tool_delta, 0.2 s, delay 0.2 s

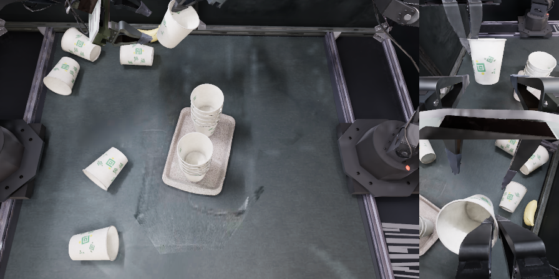R -53 462 507, -65 73 -22, -42 -11 90, 1. L -111 474 466, 86 48 15, 13 7 -99, 62. Camera 711, 4 92 40, 100 -5 0

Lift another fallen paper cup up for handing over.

R498482492502494501499 L480549478493486501501
